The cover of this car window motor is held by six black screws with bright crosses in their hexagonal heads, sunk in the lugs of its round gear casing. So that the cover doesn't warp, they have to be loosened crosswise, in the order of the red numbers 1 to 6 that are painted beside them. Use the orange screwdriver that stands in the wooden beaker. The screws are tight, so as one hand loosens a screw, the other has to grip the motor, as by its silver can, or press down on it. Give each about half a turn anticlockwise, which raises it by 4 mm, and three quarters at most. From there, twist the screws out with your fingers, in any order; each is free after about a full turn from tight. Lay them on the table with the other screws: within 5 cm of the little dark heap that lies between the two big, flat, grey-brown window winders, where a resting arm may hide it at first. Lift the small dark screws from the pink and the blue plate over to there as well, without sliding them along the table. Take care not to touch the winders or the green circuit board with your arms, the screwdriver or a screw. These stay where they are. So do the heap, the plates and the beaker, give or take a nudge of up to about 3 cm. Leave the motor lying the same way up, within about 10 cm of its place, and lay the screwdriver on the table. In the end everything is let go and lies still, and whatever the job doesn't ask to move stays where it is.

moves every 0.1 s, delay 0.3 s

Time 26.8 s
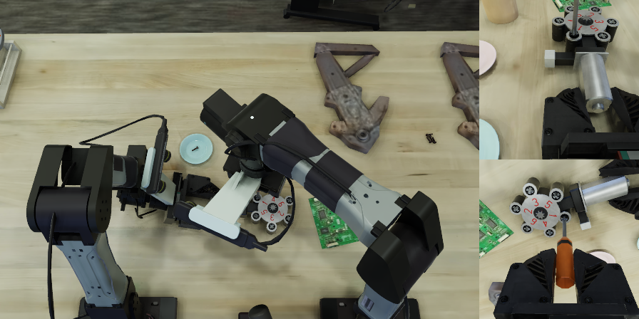C568 R509690314503600500408503538020 L490716310595529492492499400029

R502479497501502502490
R504485494500507502490
R511493487498525501490
R515494483498541501490
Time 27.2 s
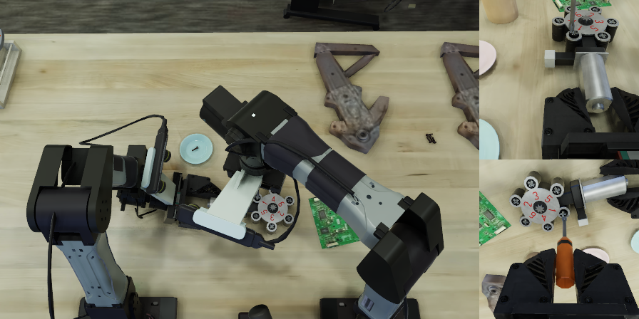C568 R508687316503600503406502534020 L490716310595529492492499400029

R519494480499558502490
R523494477499570502490
R525495476499577502490
R525495477499581503490
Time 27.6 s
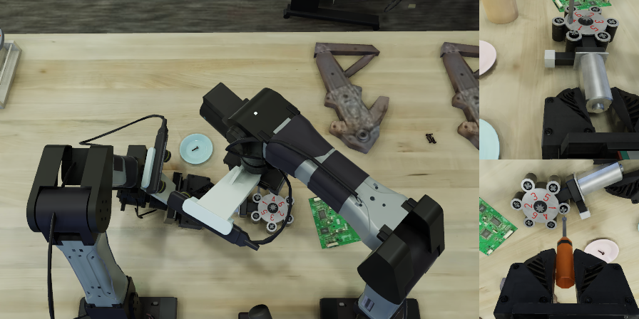C568 R510686315504600503416501555020 L490716310595529492492499400029

R525497477499583503490
R524497477499584503490
R520497478499584503490
R517497478499584503490
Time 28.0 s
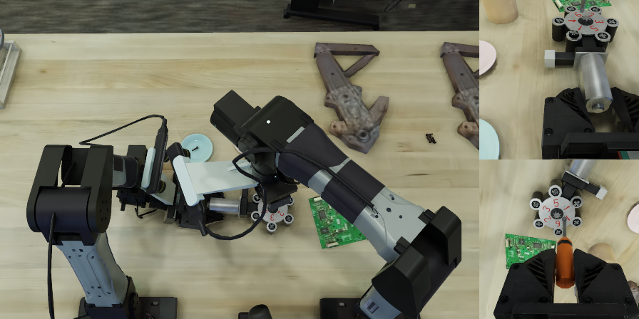C568 R516685310505600502471500596020 L490716310595529492492499400029

R512498481500584504490
R508498483500584504490
R504500487500584504490
R501502490500584505490
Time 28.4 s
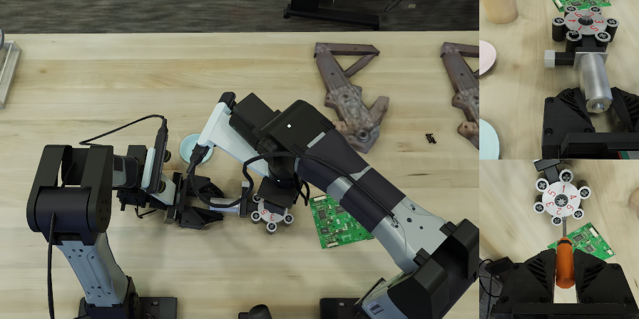C568 R522685306506600500548497587020 L490716310595529492492499400029

R500505491500584505490
R498506493501585505490
R496504496502585505490
R495503498502585505490
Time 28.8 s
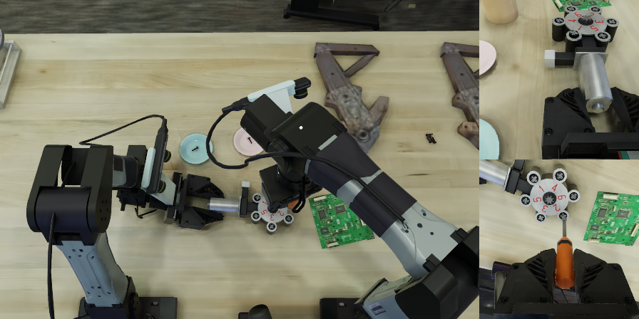C568 R525685304505600498596496527020 L490716310595529492492499400029

R496502498502578505490
R497501498502571505490
R498500498502556504490
R498500498501544504490
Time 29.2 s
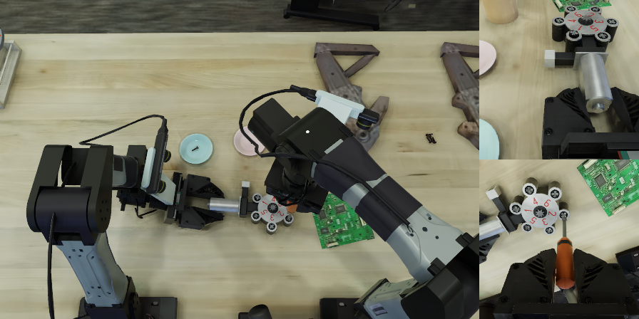C568 R525687303503600497587496450020 L490716310595529492492499400029

R498500498501528504490
R499500497501517504490
R500500497500509504490
R500499497500505504490
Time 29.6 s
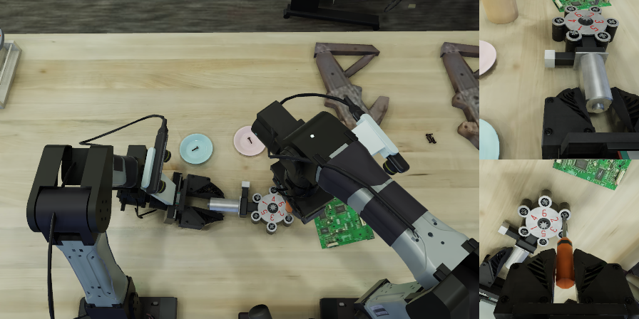C568 R525688303502600498550498413020 L490716310595529492492499400029

R500499497500503504490
R499499496500502503490
R499499496500502503490
R499499498
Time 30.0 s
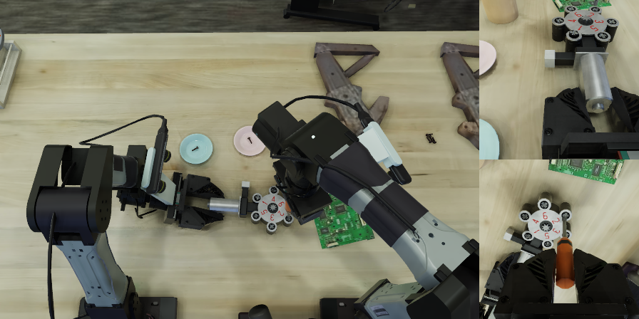C568 R525688303501600499541498409020 L490716310595529492492499400029

hold
hold
hold
hold
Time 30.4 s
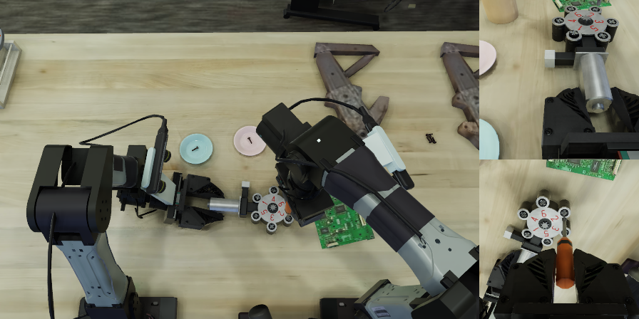C568 R525688302498600499539500408020 L490716310595529492492499400029

hold
hold
R501501500
R502501500
R502501501
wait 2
R501500501
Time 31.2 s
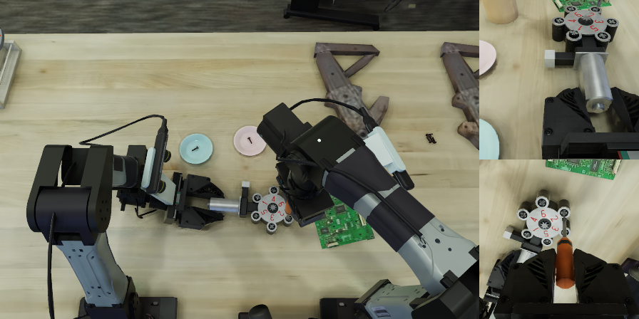C568 R525688302498600498539499408020 L490716310595529492492499400029

hold
R501501501
hold
R501501501
R502501501
R502501501
R502501500500500500490
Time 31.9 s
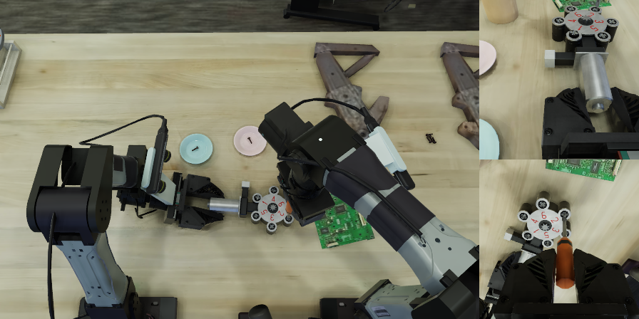C568 R525688302498600498538499408020 L490716310595529492492499400029

hold
R501500500
R500501501
hold
